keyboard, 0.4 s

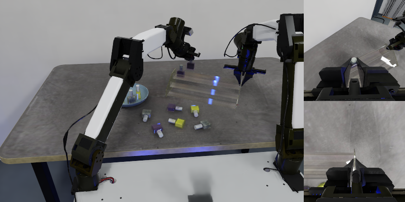R 390 501 932, 7 98 18, 93 0 -38, 4. L 175 412 1015, 58 63 53, 67 0 -74, 15. Camera 581, 0 53 85, 100 1 0

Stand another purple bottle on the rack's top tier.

R> x4 L> d1 f30 w2 x15
